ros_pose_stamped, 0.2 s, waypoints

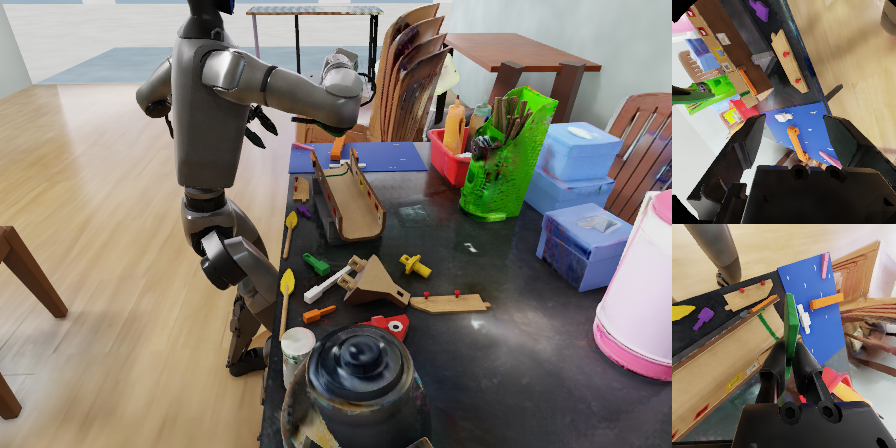R 241 -4 194, 3 52 -85, 65 64 41, 6. L 123 152 115, 56 -44 -70, -36 63 -69, 65. Camera -124 -886 519, 33 78 -54, 92 -39 0
right_pose: {position: {x: 0.2412, y: -0.0043, z: 0.1944}, orientation: {x: -0.339, y: -0.900, z: -0.260, w: 0.083}}
right_gripper: {position: 0.0059}
left_pose: {position: {x: 0.1228, y: 0.1517, z: 0.1153}, orientation: {x: -0.286, y: 0.877, z: -0.322, w: 0.215}}
left_gripper: {position: 0.0652}

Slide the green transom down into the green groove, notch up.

right_pose: {position: {x: 0.2464, y: -0.0003, z: 0.1893}, orientation: {x: -0.304, y: -0.932, z: -0.194, w: 0.035}}
right_gripper: {position: 0.0000}
left_pose: {position: {x: 0.1182, y: 0.1514, z: 0.1132}, orientation: {x: -0.296, y: 0.876, z: -0.323, w: 0.203}}
left_gripper: {position: 0.0646}
